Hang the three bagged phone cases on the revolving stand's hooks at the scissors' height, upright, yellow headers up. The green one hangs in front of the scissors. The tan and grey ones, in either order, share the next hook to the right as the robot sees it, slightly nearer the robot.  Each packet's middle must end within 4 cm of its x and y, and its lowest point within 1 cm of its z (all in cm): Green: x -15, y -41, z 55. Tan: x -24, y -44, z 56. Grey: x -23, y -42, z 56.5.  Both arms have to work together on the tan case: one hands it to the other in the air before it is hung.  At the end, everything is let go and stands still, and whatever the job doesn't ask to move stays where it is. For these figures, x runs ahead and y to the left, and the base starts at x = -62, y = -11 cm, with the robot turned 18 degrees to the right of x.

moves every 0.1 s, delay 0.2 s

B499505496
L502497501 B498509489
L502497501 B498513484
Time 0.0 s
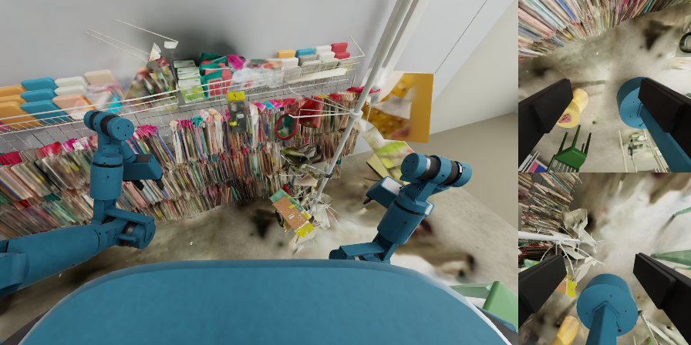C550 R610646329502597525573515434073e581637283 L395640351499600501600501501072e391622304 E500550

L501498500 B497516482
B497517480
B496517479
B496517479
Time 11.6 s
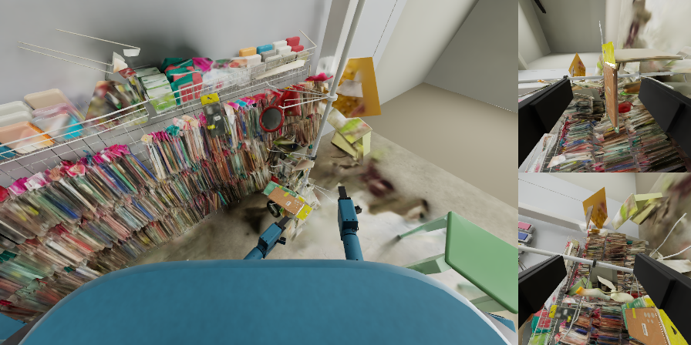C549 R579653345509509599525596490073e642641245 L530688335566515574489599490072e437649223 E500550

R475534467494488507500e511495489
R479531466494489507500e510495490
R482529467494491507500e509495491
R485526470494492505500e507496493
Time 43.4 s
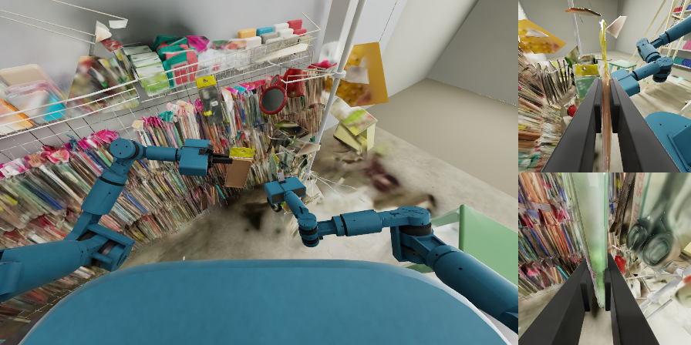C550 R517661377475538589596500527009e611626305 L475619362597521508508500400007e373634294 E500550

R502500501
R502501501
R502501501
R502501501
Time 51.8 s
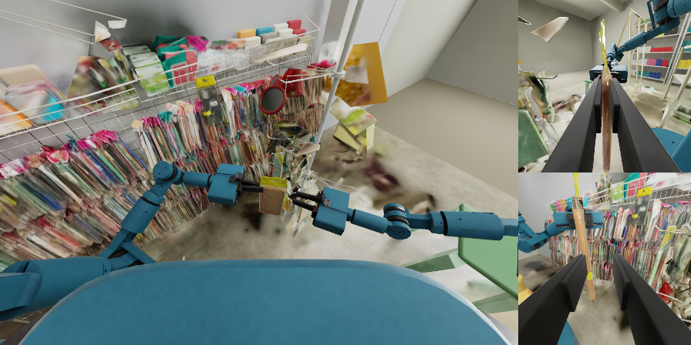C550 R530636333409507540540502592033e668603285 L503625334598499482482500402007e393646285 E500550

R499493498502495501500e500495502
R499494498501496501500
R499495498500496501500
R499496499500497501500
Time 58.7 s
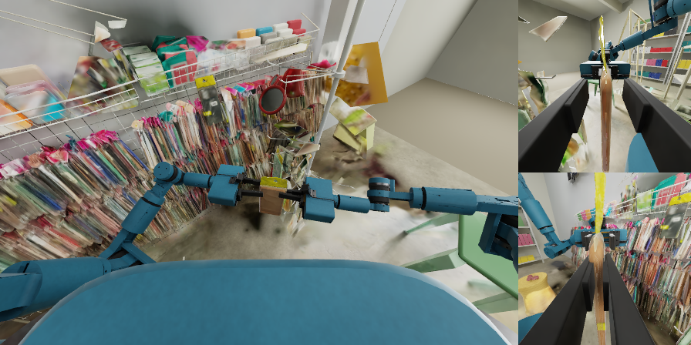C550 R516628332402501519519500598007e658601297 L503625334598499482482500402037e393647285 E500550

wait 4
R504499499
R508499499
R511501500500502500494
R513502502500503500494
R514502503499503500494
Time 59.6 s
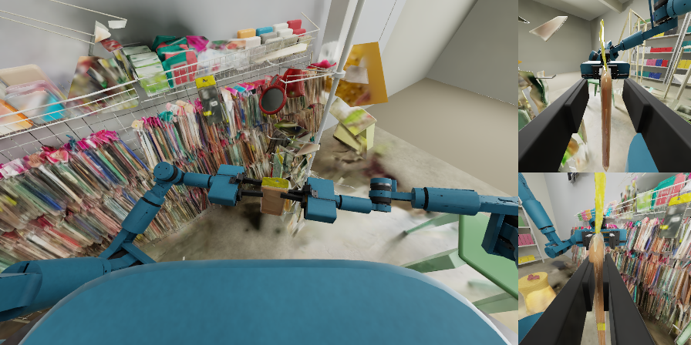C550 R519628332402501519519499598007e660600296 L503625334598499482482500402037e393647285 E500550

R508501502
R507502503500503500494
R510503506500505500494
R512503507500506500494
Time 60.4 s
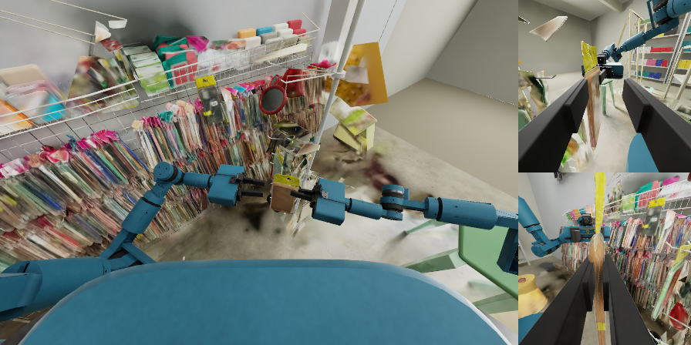C550 R527630336405501531531500595007e666605286 L504625334598499482482500402037e393647285 E500550

R509504509499507500494
R509504509499507500494
R508504508500506500494
R507505508500505500494
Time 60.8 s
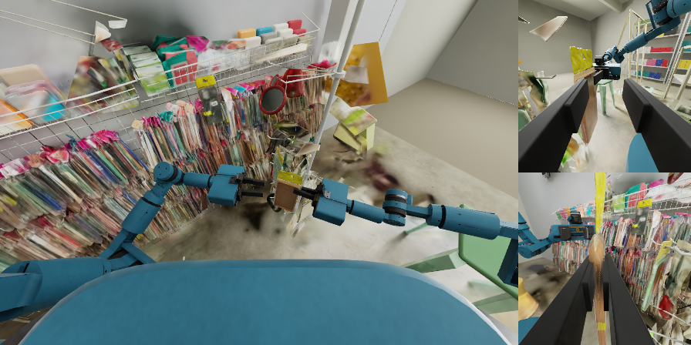C550 R531632340409501541541500591007e667610280 L503625334598499482482500402037e393647285 E500550

R507505509500505500494
R505504507500505500494
R505503506500504501494
R504503506499503501494
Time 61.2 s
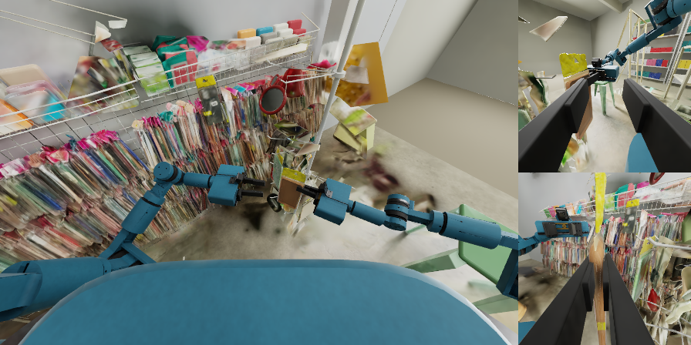C550 R534634343412502548548499588007e667615275 L503625334598499482482500402037e393647285 E500550

R504503506500503500494
R504502505500503500494
R502501502
R501501502
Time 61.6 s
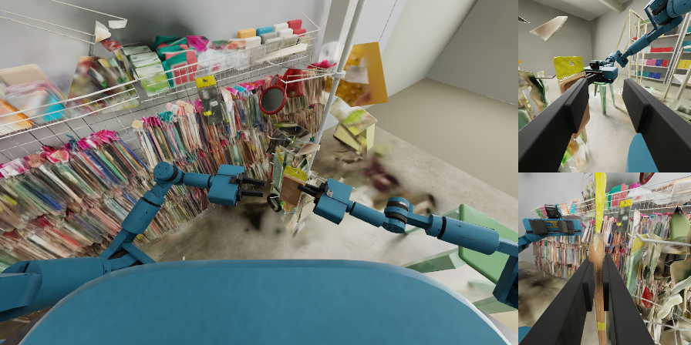C550 R536635346415501552552500585007e666618272 L503625334598499482482500402037e393647285 E500550

R502501504
R502502504500501500494
R502501504e498505496
R501501503500501500494
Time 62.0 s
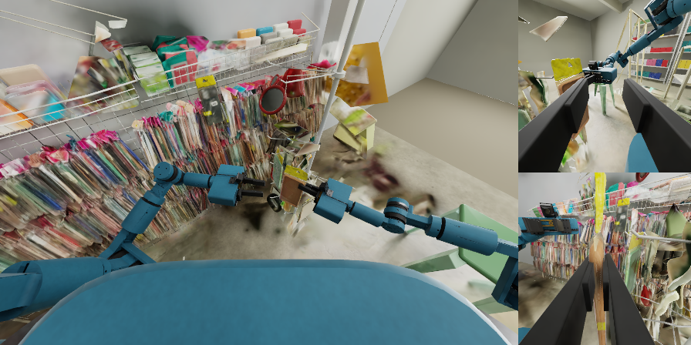C550 R537636347415501553553500585007e666618272 L503625334598499482482500402037e393647285 E500550

R501501503
R501501502
R501501502500501500494
R501501502
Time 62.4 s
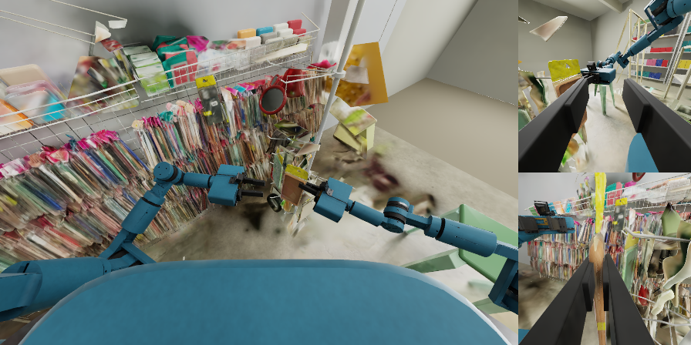C550 R538637348416501554554500584007e665620271 L503625334598499482482500402037e393647285 E500550

R501500502
R501500502
R501501502500501500494
R501501502
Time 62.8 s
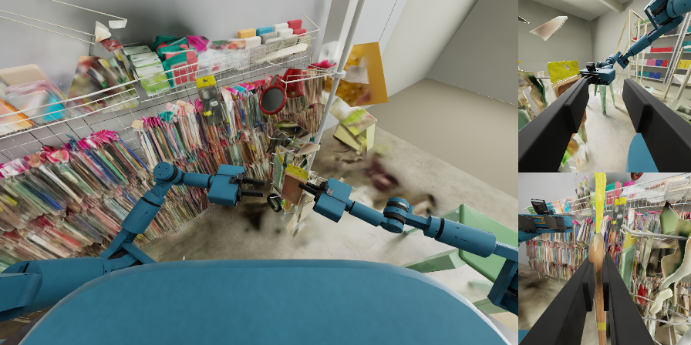C550 R538637349416501554554500584007e665620270 L503625334598499482482500402037e393647285 E500550

R500501502
R500501502
R501500502
R501500502
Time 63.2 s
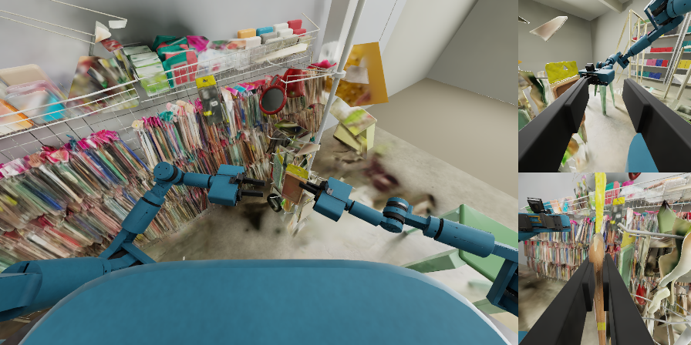C550 R538638350417501555555500583007e664620271 L503625334598499482482500402037e393647285 E500550

R500501502
hold
hold
hold
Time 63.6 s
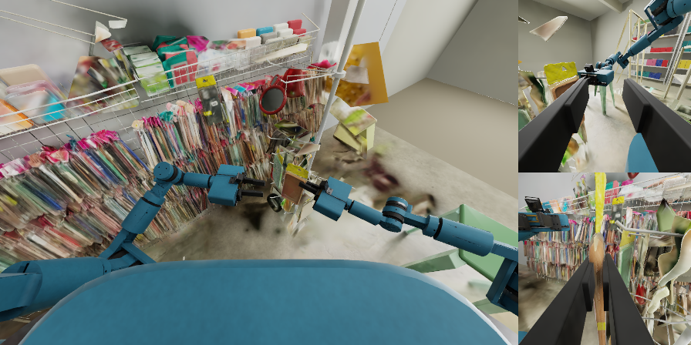C550 R539638351417501555555500583007e664620271 L503625334598499482482500402037e393647285 E500550

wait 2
R500500501
R500501502
R500501502
R500501502
R500501502
R500501502
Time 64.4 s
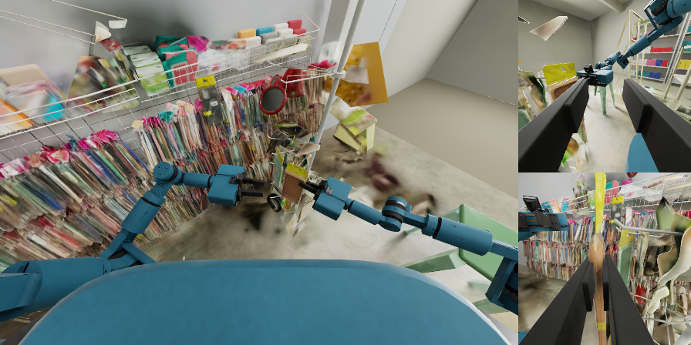C550 R539639352417501555555500583007e664620272 L503625334598499482482500402037e393647285 E500550

R500501502
R500501502
R500501502
R500501502
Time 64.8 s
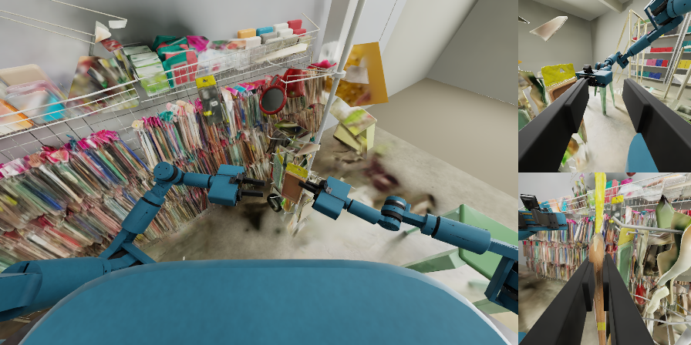C550 R539640353417501555555500583007e664620272 L503625334598499482482500402037e393647285 E500550

R500501501
R500501501
R500501502
R500501502
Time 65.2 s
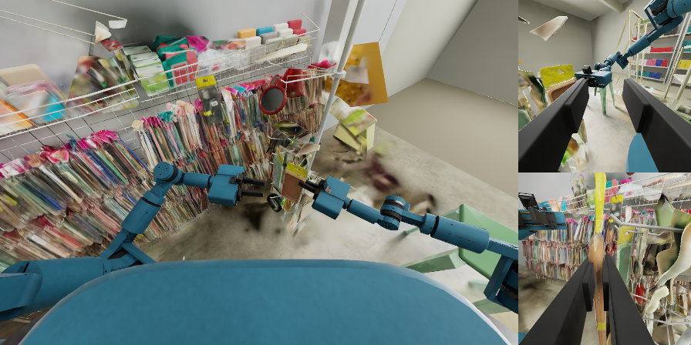C550 R539640353417501555555500583007e664620273 L503625334598499482482500402037e393647285 E500550

R500501502
R500501502
R500501502
R501501502
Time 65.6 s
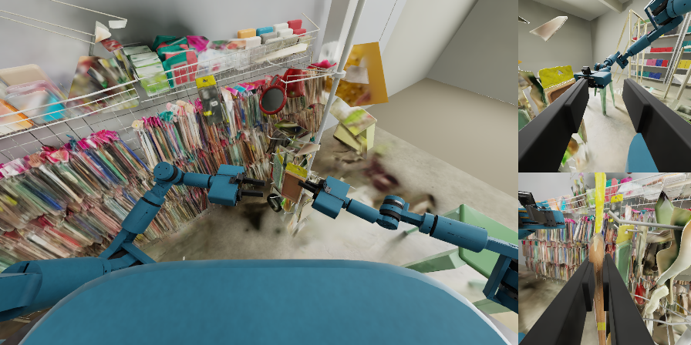C550 R539641354417501555555500583007e663620273 L503625334598499482482500402037e393647285 E500550

R501501502
R500501502
R500500502
R500500502
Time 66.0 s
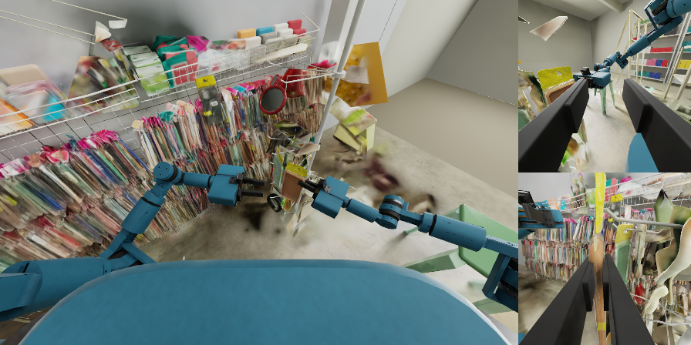C550 R539641355417501555555500583007e663620274 L503625334598499482482500402037e393647285 E500550

R500501502
R500501502
R501501502
R501501502
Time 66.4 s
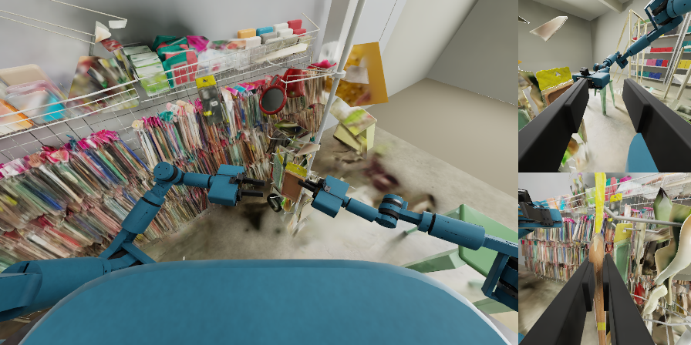C550 R539642356417501555555500583007e663620275 L503625334598499482482500402037e393647285 E500550

R501500503
R500500503
R500501502
R500501502
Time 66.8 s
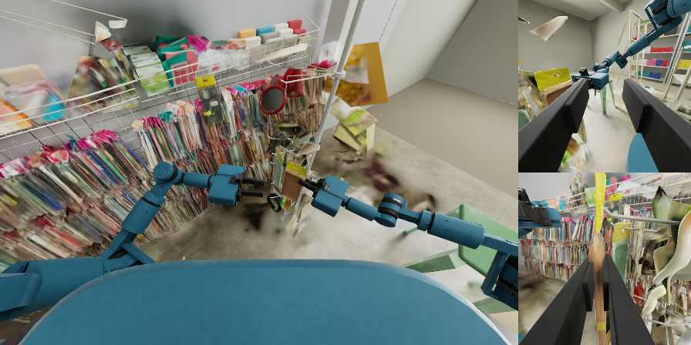C550 R539642357417501555555500583007e663619275 L503625334598499482482500402037e393647285 E500550

R501501502
R501501502
R500501502
R500500502
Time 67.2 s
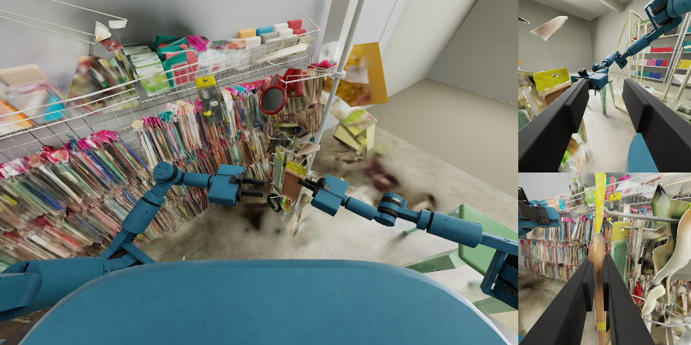C550 R539643358417501555555500583007e662619276 L503625334598499482482500402037e393647285 E500550

R500500502
R501501502
R501501502
R500501502
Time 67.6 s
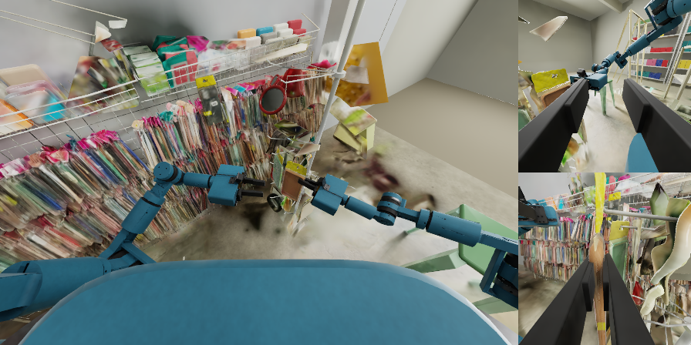C550 R539643358417501555555500583007e662619277 L503625334598499482482500402037e393647285 E500550

R500501502
R500500503
R500500502
R501500501
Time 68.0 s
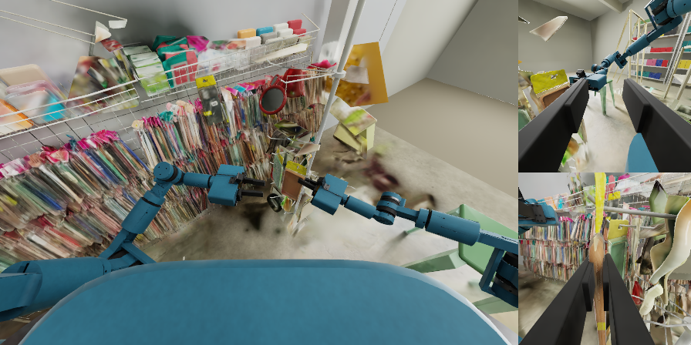C550 R540643359417501555555500583007e662619277 L503625334598499482482500402037e393647285 E500550

R501500501
R501501502
R502501502
R502500502
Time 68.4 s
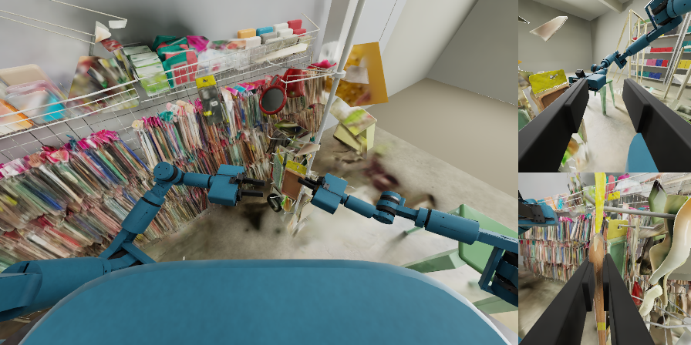C550 R540644360417501555555500583007e662618278 L503625334598499482482500402037e393647285 E500550

R501500502
R501500502
R502500502
R502500502
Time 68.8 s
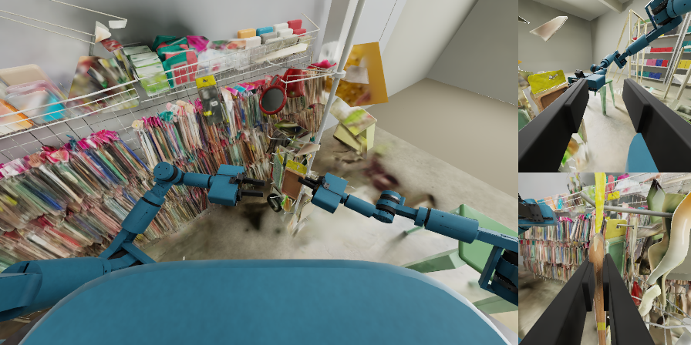C550 R540644361417501555555500583007e662618279 L503625334598499482482500402037e393647285 E500550

R501501502
R501500502
R502500502
R502500502
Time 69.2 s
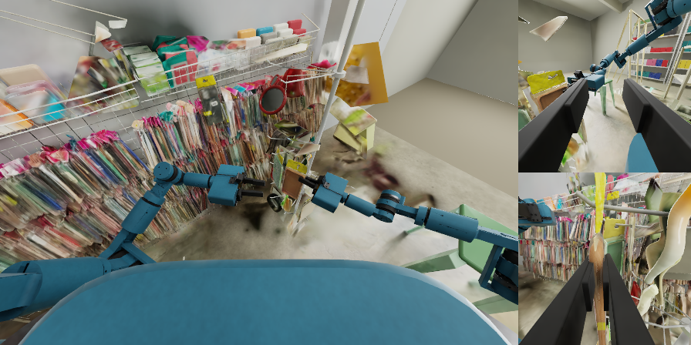C550 R541644361417501555555501583007e662617279 L503625334598499482482500402037e393647285 E500550

R501501502
R501500502
hold
hold
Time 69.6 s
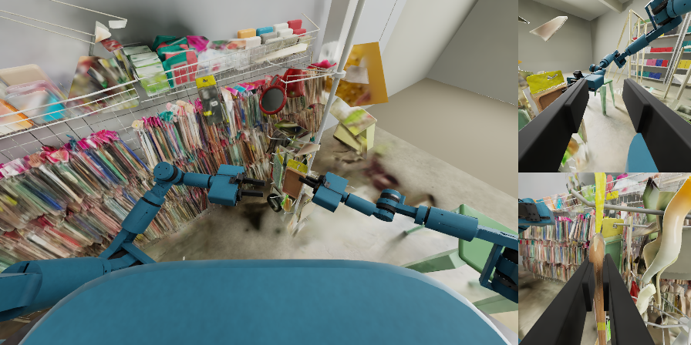C550 R541644362417501555555501583007e662617279 L503625334598499482482500402037e393647285 E500550

hold
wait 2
R501500500500500500514
R500500500500500500511
hold
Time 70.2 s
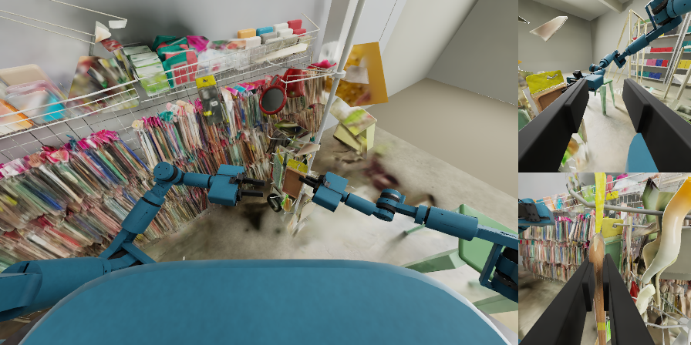C550 R541644362417501555555500583014e662617280 L503625334598499482482500402037e393647285 E500550

hold
hold
hold
R505500497
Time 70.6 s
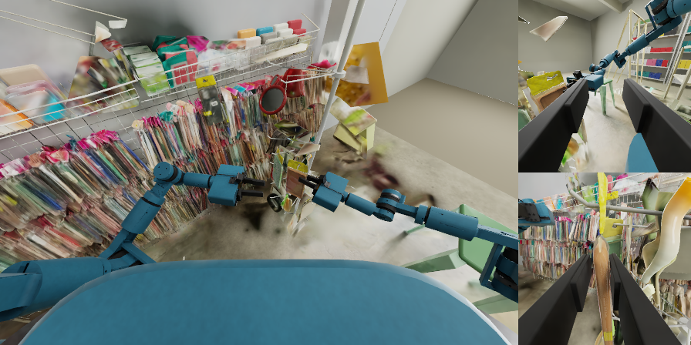C550 R541644362417501555555500583018e662617279 L503625334598499482482500402037e393647285 E500550

R509500494
R509500494
R506500496
R506500496
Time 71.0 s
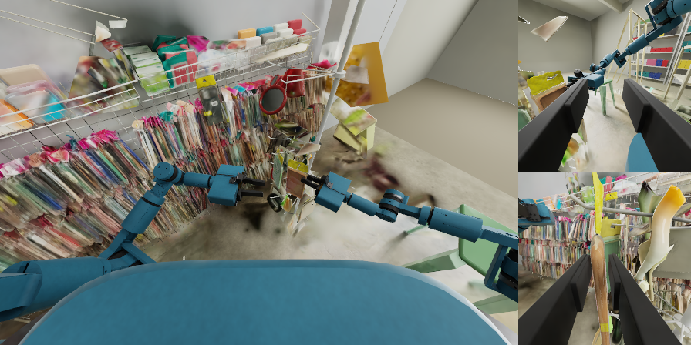C550 R544644361417501556556500583018e664616278 L503625334598499482482500402037e393647285 E500550

R507499496
R507500496
R506500496
R505500496
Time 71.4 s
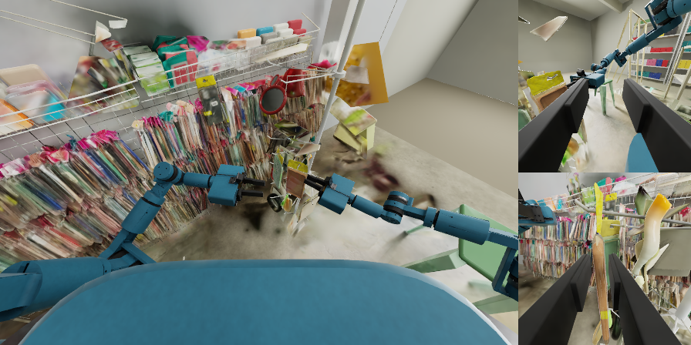C550 R547644360417501556556500583018e666615276 L503625334598499482482500402037e393647285 E500550

R505499497
R504499497
R504500497
R502500499
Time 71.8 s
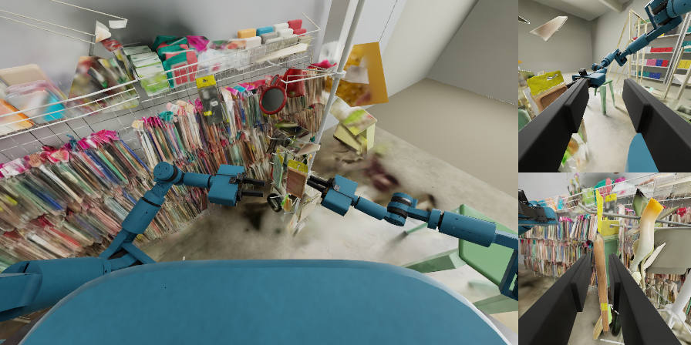C550 R549644358417501556556500583018e667614274 L503625334598499482482500402037e393647285 E500550

R502500499
R503500498
R503500498
R502499498
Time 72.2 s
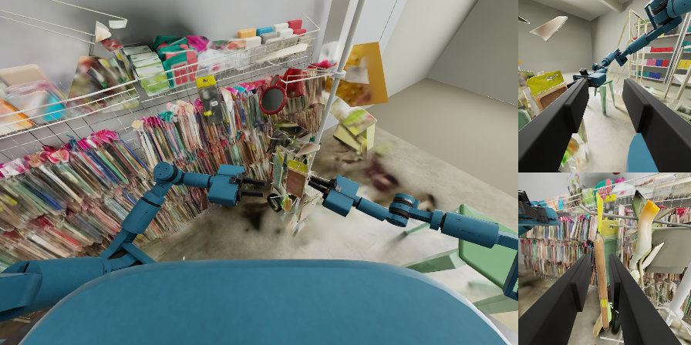C550 R550644357417501556556500583018e668613274 L503625334598499482482500402037e393647285 E500550

R502499499
R502500499
R502500499
R502500499
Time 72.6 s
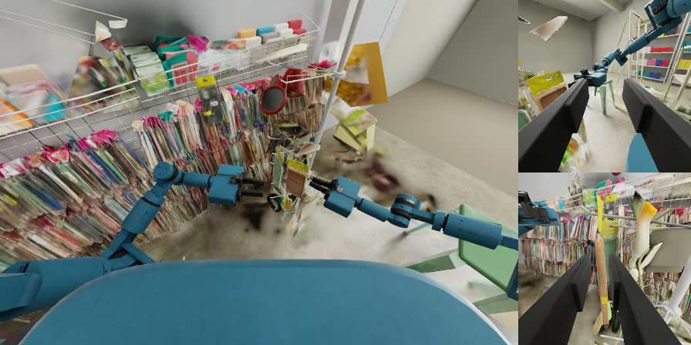C550 R551644357417501556556500583018e669613273 L503625334598499482482500402037e393647285 E500550

R502499498
R502499498
R502500499
R502500499
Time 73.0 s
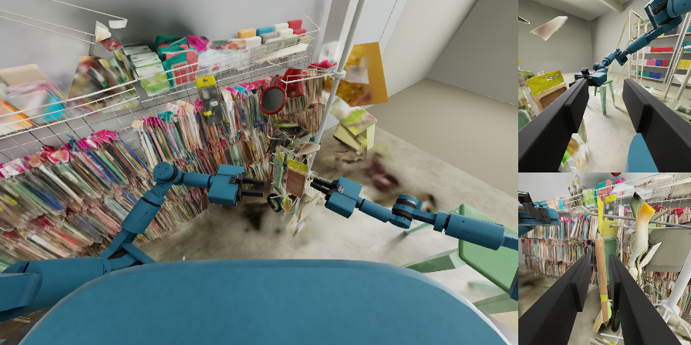C550 R552644356417501556556500583018e670612272 L503625334598499482482500402037e393647285 E500550

R502500499
R501500499
R501499498
hold
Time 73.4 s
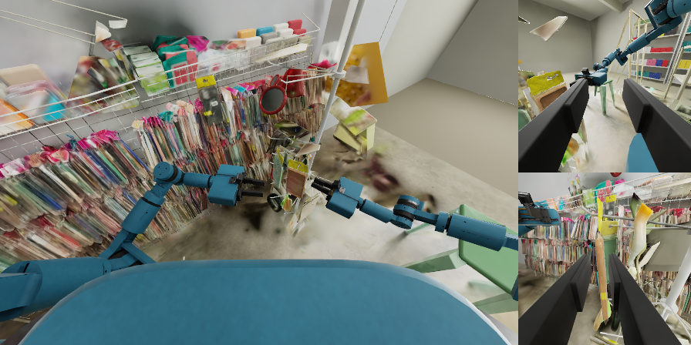C550 R553644356417501556556500583018e670612272 L503625334598499482482500402037e393647285 E500550

hold
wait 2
L499501502e500499501
L500504505500499503500e500499502
L500508511499496506500e500498502
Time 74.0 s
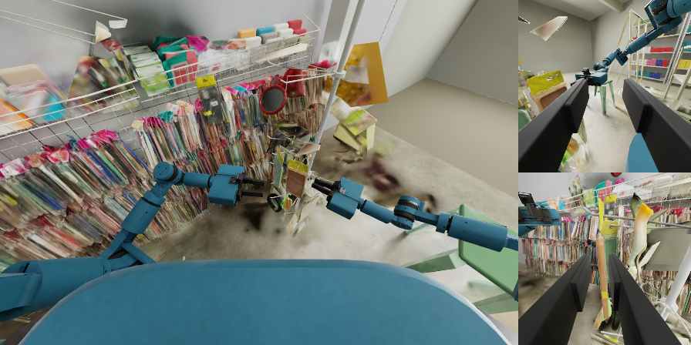C550 R553644355417501555555500583018e670612271 L503625334598499482482500402037e393647285 E500550

L498511517499494507500e500498502
L497513523498493508500e501498503
L495515528498491510500e501497504
L492515533498488511500e500497504
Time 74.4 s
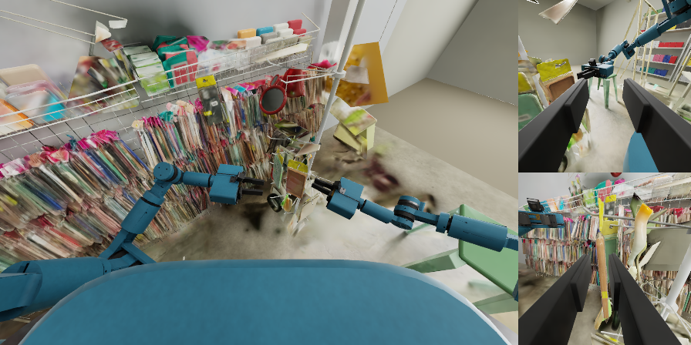C550 R553644355417501555555500583018e670612271 L503631341599509490490495401037e393646285 E500550

L489514539498486510500e501497504
L485511543499485510500e501496505
L480508547499483510500e501496506
L477504550499481509500e501496505
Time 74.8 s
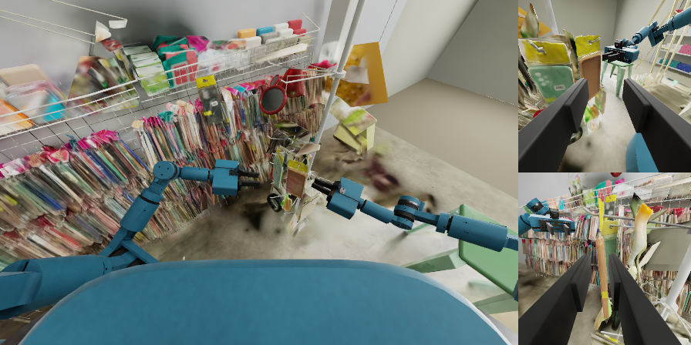C550 R553644355417501555555500583018e670612271 L497638358596526510513492401037e394645287 E500550

L472499551500479508500e501496505
L468492552501479506500e501496505
L465486551501478504500e501495506
L461480549503477503500e501496505
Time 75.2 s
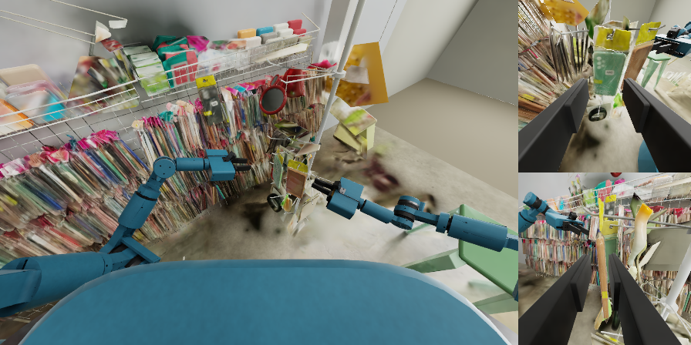C550 R553644355417501555555500583018e670612271 L485639381584537539544495410037e394644289 E500550

L459474545504478501500e501496505
L458469541505479499500e501496505
L458465537506479498500e501496505
L459462531507480497500e501496505
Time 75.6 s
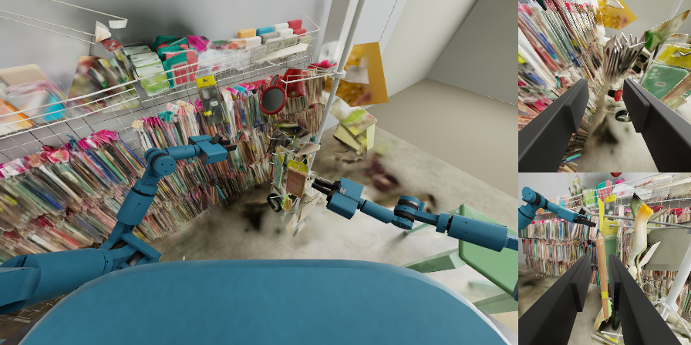C550 R553644355417501555555500583018e670612271 L466628402564536568572500431037e395642291 E500550

L462461525507483497500e501496505
L465462520507485496500e501496505
L467462516508486496500e500497503
L471466511507488496500e500497503
